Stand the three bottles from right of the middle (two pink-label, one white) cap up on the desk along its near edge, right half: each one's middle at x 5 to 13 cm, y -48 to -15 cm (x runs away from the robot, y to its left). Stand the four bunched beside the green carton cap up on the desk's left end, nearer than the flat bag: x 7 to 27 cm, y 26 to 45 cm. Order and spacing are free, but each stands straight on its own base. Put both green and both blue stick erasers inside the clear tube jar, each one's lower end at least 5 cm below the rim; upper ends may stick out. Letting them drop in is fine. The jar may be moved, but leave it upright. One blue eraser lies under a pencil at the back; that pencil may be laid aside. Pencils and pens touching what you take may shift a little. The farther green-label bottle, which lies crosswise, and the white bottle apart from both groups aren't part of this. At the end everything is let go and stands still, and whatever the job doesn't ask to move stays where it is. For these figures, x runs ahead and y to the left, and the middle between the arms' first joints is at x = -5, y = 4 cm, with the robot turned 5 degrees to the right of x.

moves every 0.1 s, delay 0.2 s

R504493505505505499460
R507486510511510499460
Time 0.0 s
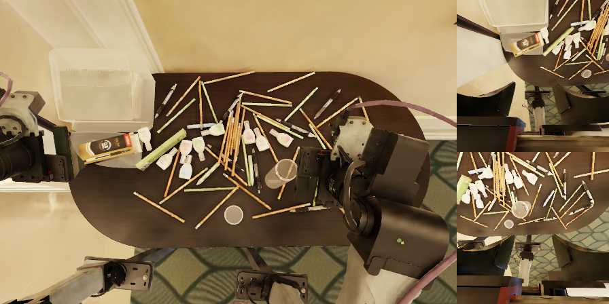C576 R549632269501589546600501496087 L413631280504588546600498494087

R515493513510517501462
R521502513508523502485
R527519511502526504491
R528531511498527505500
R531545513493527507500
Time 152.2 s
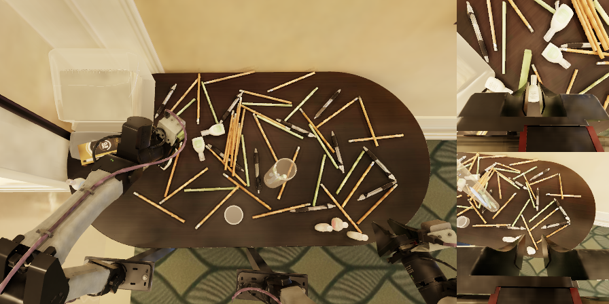C576 R597663249482544588598501519037 L457693303538578550578502437021

L499520499495500502500
L499519499495501502500
L500518499496501502500
L499517499496501502500
L499515498496501502500
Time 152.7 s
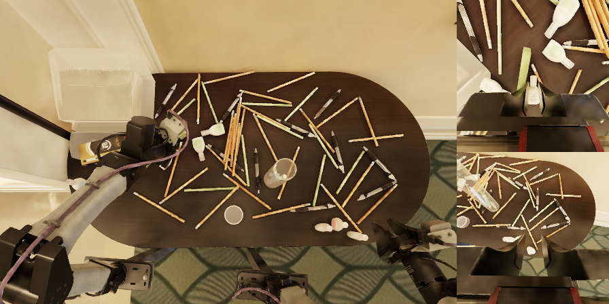C576 R597663249482544588598501519037 L457697303537580547578501437021

L499514499497500502500
L500513498497501502500
L499514498497501502500
L499514498497500502500
L499512499497500501500
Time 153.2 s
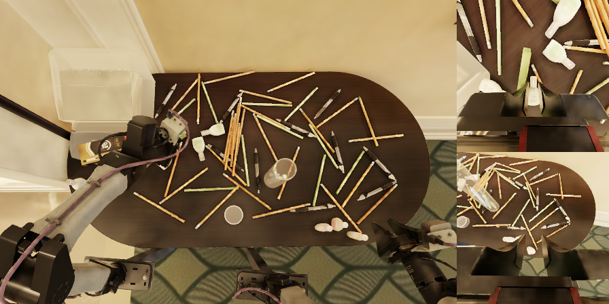C576 R597663249482544588598501519037 L457697303536581546578501437021

L499506500
hold
hold
hold
hold
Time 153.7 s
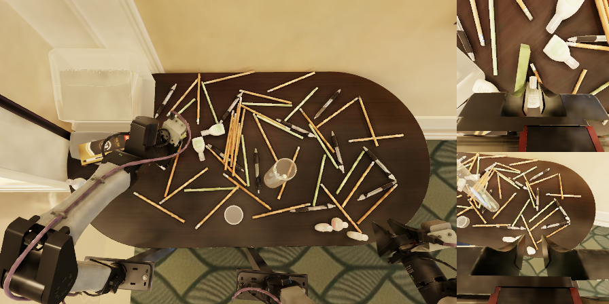C576 R597663249482544588598501519037 L457701302536583544578500437021

hold
L500500500501501500478
L500500500501501500478
L500500500500500500484
L500500500500500500484
L500500500500500500484
hold
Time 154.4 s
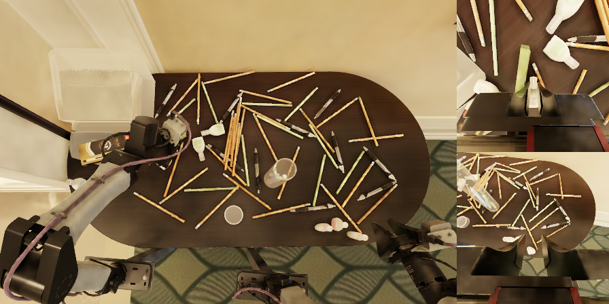C576 R597663249482544588598501519037 L457701303536583544578500437016

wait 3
L500495500502500499490
L501490500503500499490
L499477502507498498490
L497465505511495497490
L504457495513491496490
L513458482512488495490
L528472461507487493490
L538485449504487492490
L541497441501489492490
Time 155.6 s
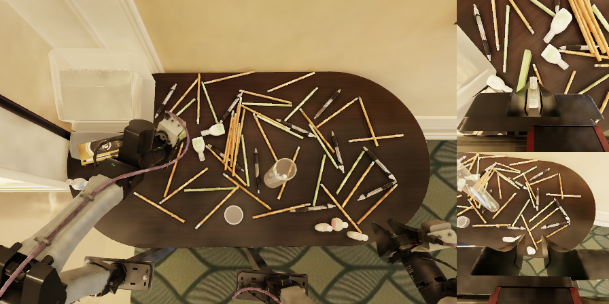C576 R597663249482544588598501519037 L460689301535576554580505441016

L540501441500491492490
L535505445499498494490
L531507449498505497490
L524510458497508499490
L520513464497510501490
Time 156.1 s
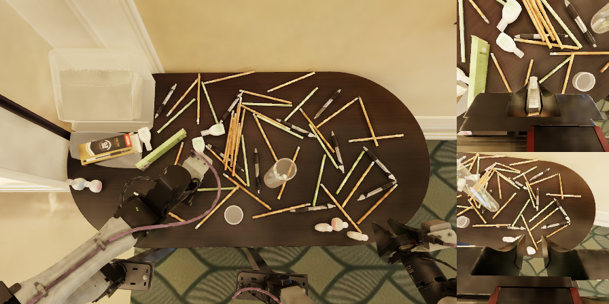C576 R597663249482544588598501519037 L479690275540575552578501438015

L510517477496505503490
L502522486495501504490
L497523493495499505490
L497519495496498504490
L498512497497498502490
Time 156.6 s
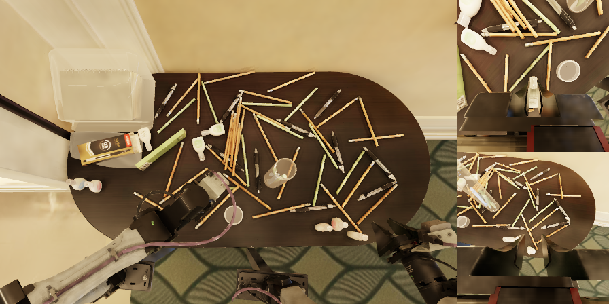C576 R597663249482544588598501519037 L486695265543579543570500429015

L499509497498498501490
L500505498
L500503498
L500502498
L500502498
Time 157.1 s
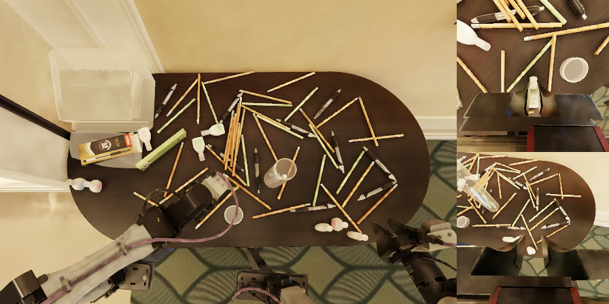C576 R597663249482544588598501519037 L485699264540582541570501429015

L500502498
L500502498
L500502499
L500502499
L499502499
L499502499
L498503499
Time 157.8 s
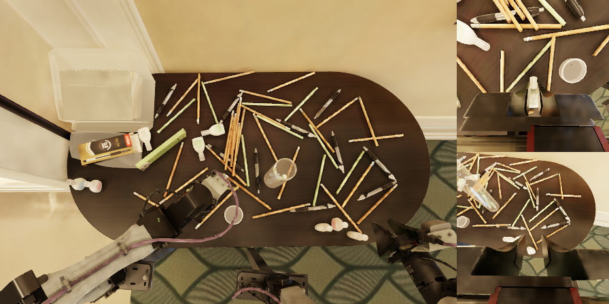C576 R597663249482544588598501519037 L485699264541581541571500430015

L498502499
L498502500
hold
hold
hold
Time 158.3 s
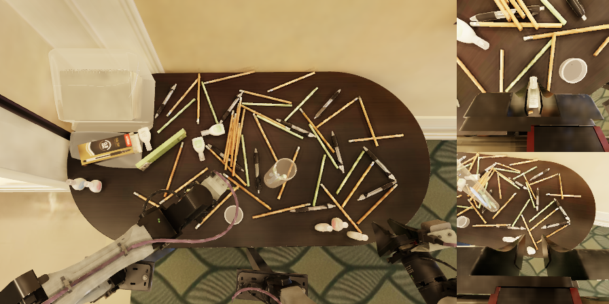C576 R597663249482544588598501519037 L485699264541582541572500430016

L499500500500500500523
L499500500500500500523
L499500500500500500520
hold
hold
hold
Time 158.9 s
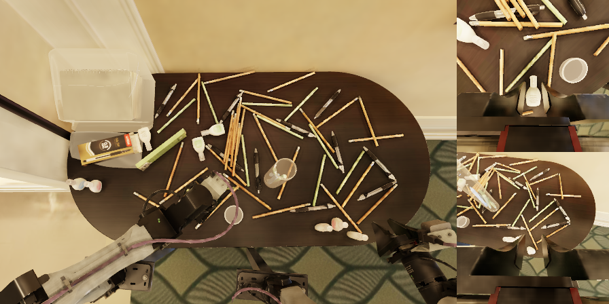C576 R597663249482544588598501519037 L485699264540582541572500430037

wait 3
L491502490495501505500
L481505479489503510500
L474504472475503525500
L471500469463503537500
L482491477456502541500
L480490475452501543500
L481492478456500539500
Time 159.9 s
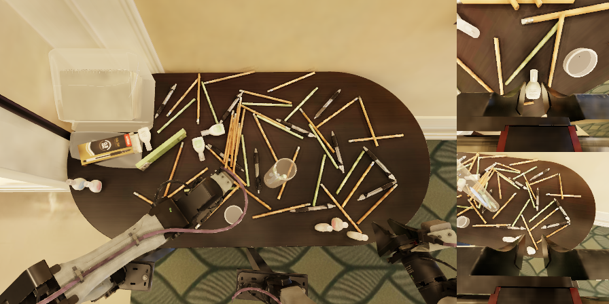C576 R597663249482544588598501519037 L483700262522594525571502430037

L485491481460500534500
L490495487474500522500
L494499494486500511500
L489497489490501507500
L491496490492501505500
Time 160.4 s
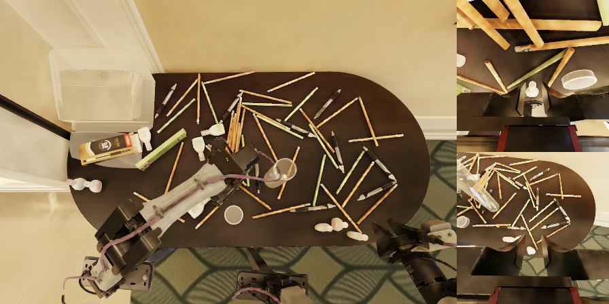C576 R597663249482544588598501519037 L487703265488599492572503430037

L491497490492501505500
L491499490491501505500
L491499490491501505500
L491499490491501505500
L491497490492501505500
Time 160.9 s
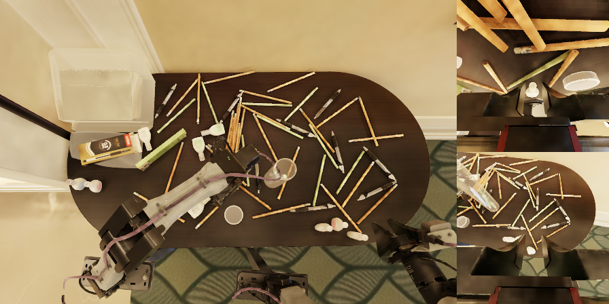C576 R597663249482544588598501519037 L487704265487599491572503430037

L491497490492501505500
L491497490492501505500
L491497490492501505500
L491497490492500504500
L492497490493500504500
L493497492495500503500
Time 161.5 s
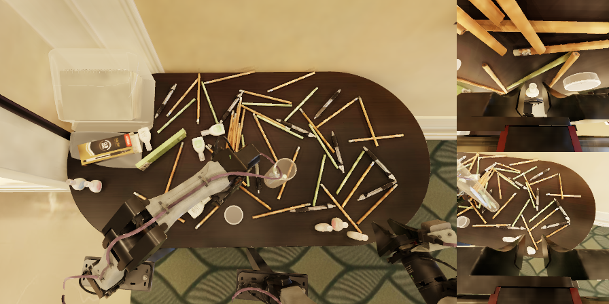C576 R597663249482544588598501519037 L487704265485598489571502430037

L496497494497500502500
L499497497
L500498499
hold
L502499501
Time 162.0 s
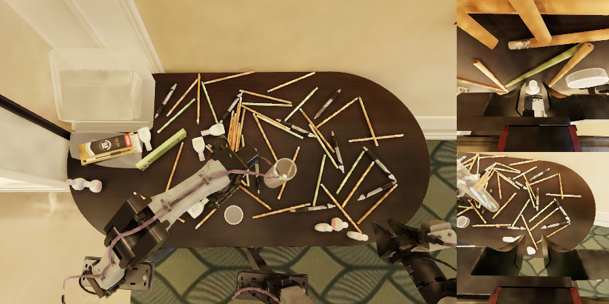C576 R597663249482544588598501519037 L484704263482597483571501430037

L502499501
L502499501
hold
hold
L501500500500500500462
L500500500500500500462
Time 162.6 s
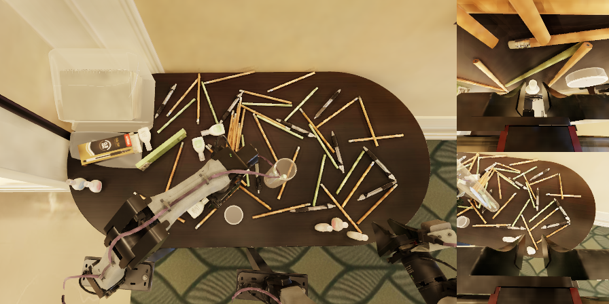C576 R597663249482544588598501519037 L484704263482597483571501430037

L500500500500500500481
L500500500500500500484
L500500500500500500484
L500500500500500500484
hold
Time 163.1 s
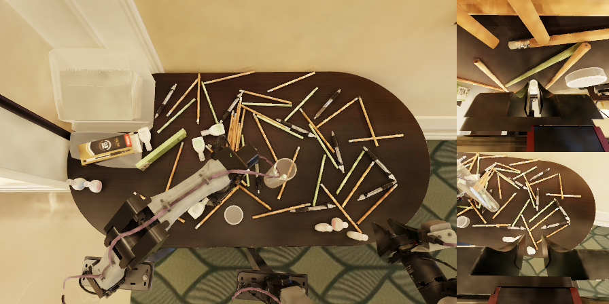C576 R597663249482544588598501519037 L485704263482597483571501430016

hold
L500496503503499499490
L501492507506499498490
L498482511513495497490
L494472516519492496490
L481463521531483497490
L470457527541475499490
L455458529547467499490
L448462532550463499490
L442467531551460497490
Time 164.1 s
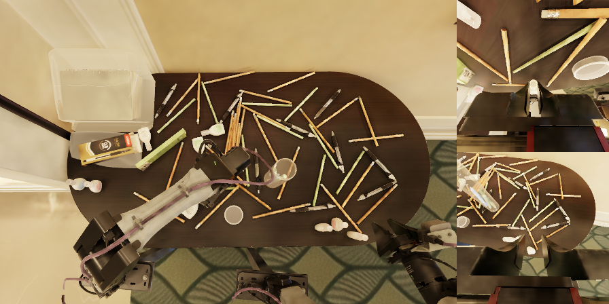C576 R597663249482544588598501519037 L478694265484599503580514441016

L441468533551458495490
L440470532552457493490
L440470533552456491490
L439472531553456491490
L438472530553456491490
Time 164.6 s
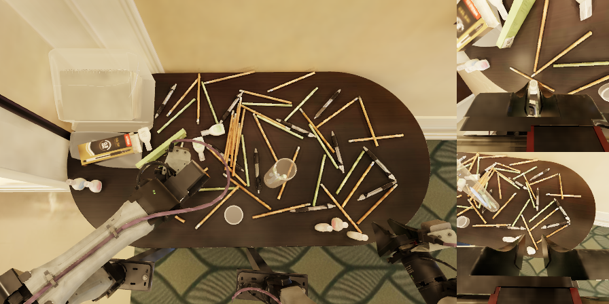C576 R597663249482544588598501519037 L454683269474588541595531494016

L439473529554456492490
L439473528554455493490
L441474526555456496490
L442475524555457498490
L446479519553460502490
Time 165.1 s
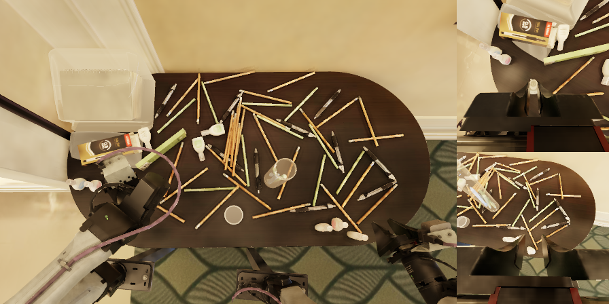C576 R597663249482544588598501519037 L430679273452563560584513553016

L449482516551462506490
L459492512539471510490
L467504509527478513490
L479509504514488511490
L488508501505494509490
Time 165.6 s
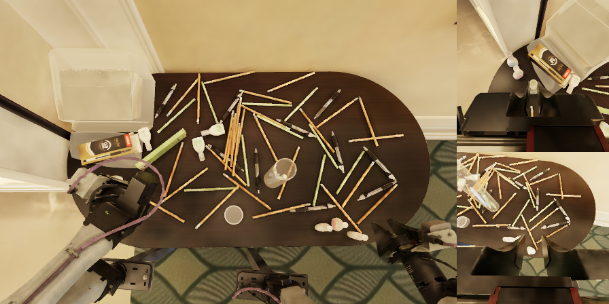C576 R597663249482544588598501519037 L412680277424535554555490583016

L493499501506497506490
L493494502508497505490
L494491503510497504490
L494491503510497504490
L494490502510497504490
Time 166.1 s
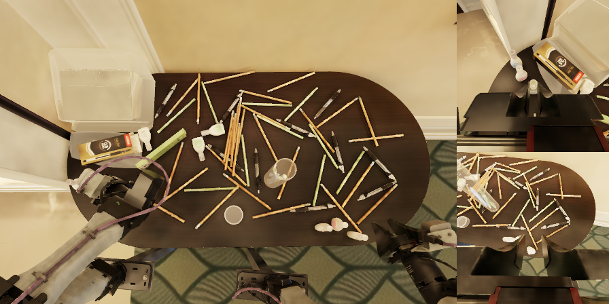C576 R597663249482544588598501519037 L409685276419531550551495586016

L494490502509497504490
L494491502508497504490
L495493501506498503490
L496495500504499502490
L497497500
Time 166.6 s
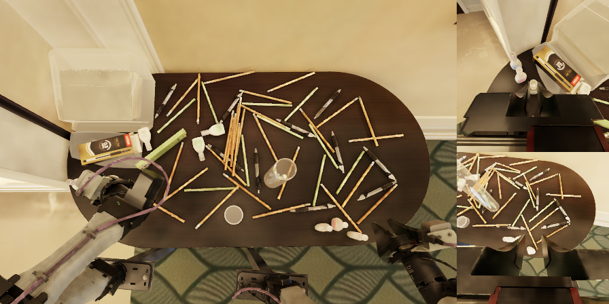C576 R597663249482544588598501519037 L409684277418527550550491586016

L499497500
L500497501
L501498500
hold
hold
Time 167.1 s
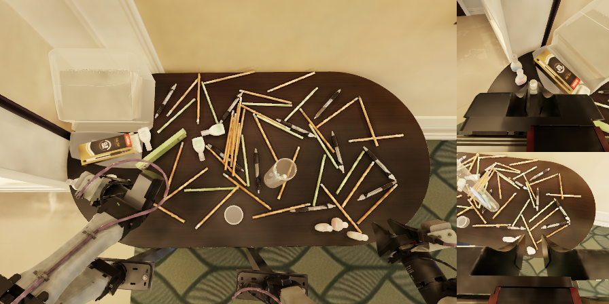C576 R597663249482544588598501519037 L408683277417524550549489587016

hold
hold
L501504500497501501490
L501507500494501503490
L501510500493500503490
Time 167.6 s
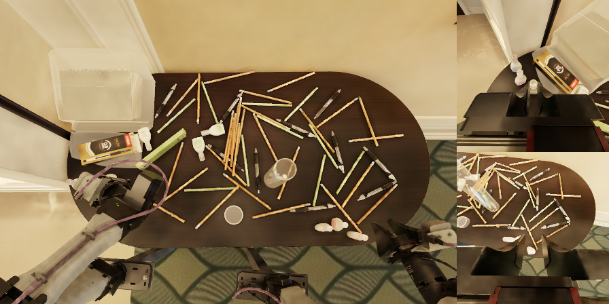C576 R597663249482544588598501519037 L408683277417524550549488587016

L501513500493500503490
L501513500493500503490
L501510501494500503490
L502509502495500502490
L502508502496500502490
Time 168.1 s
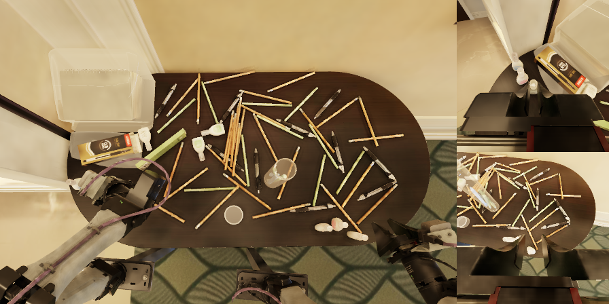C576 R597663249482544588598501519037 L407686277416524549549495587016

L502505502
L502503503
L502502503
L503502503
L503502503
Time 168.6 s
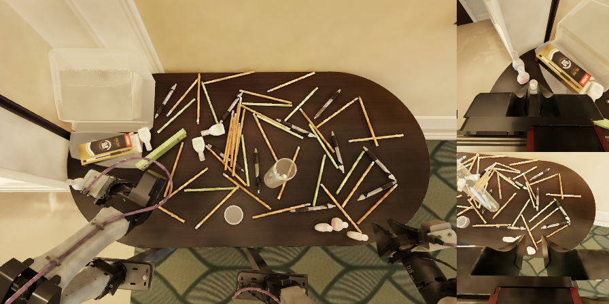C576 R597663249482544588598501519037 L407687276416524548549499587016

L502502502
L501502501
hold
hold
hold
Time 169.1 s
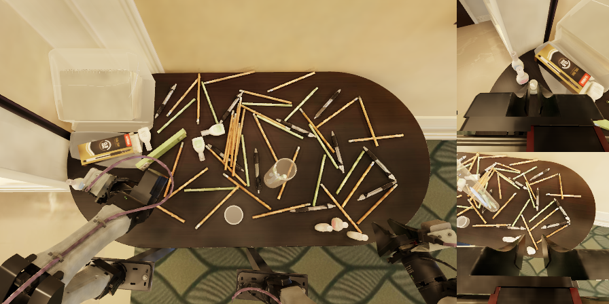C576 R597663249482544588598501519037 L407688277415524548549500587016

hold
hold
L500501500499500499521
L500502500499500499521
L501502500499500499519
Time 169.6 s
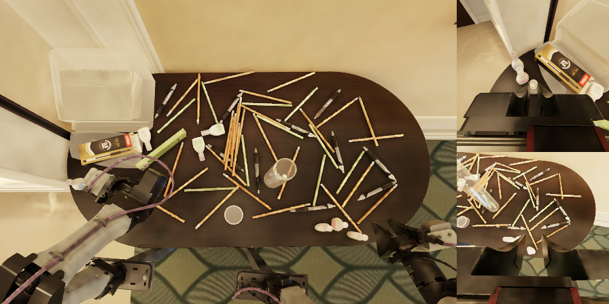C576 R597663249482544588598501519037 L407688277415524547549500587016

hold
hold
hold
hold
hold
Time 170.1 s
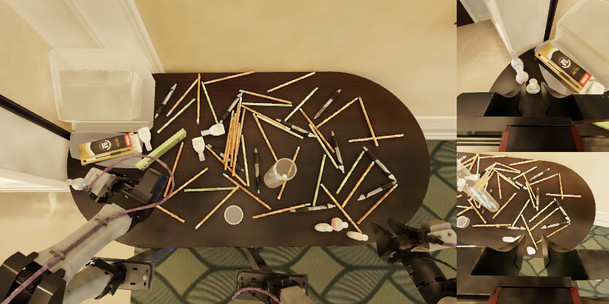C576 R597663249482544588598501519037 L408688277415525547549500587036

hold
L500494500503500499500
L500489500506500497500
L501477501512501493500
L502466501518501489500
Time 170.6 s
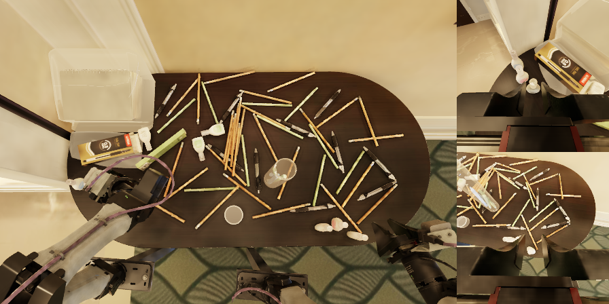C576 R597663249482544588598501519037 L408688277415525547549500587036

L509454504523504485500
L515451505524508483500
L538458512516518482500
L559464520509527483500
L576490527496532490500
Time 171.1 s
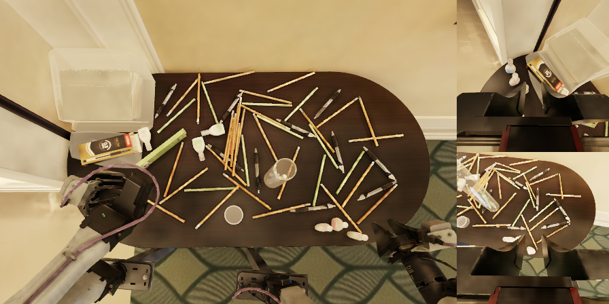C576 R597663249482544588598501519037 L411672279422525557549468581036

L583508531488534496500
L585524531482533502500
L585531530480533504500
L587527530483532503500
L588522530487532501500
